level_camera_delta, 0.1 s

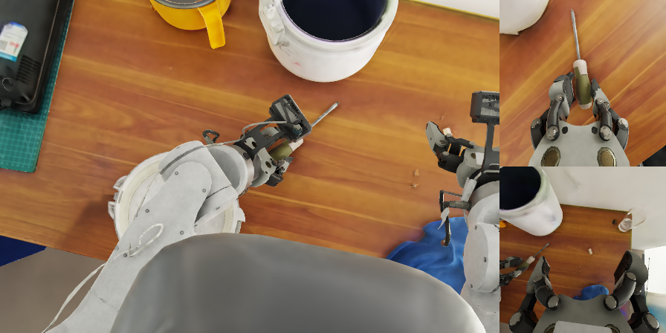R 319 832 208, 7 60 79, 100 -1 -8, 121. L 53 1014 209, 51 79 35, 56 0 -83, 28. Camera 1048, 0 98 18, 100 0 0

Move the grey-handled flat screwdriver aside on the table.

L499503504500500500472
